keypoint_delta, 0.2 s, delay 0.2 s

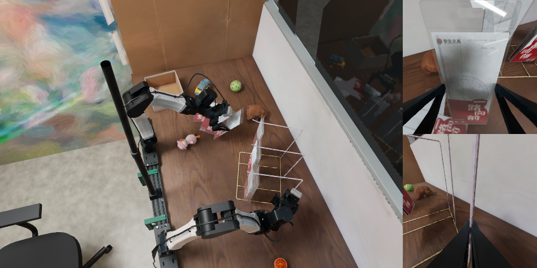R 384 1092 388, 60 16 78, 79 1 -61, 3. L 132 1084 738, 83 55 -11, -15 3 -99, 82. Camera 1240, 0 85 52, 100 0 0

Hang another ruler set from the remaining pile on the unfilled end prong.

R500500500503499497496499503 L499492445538416506530424486
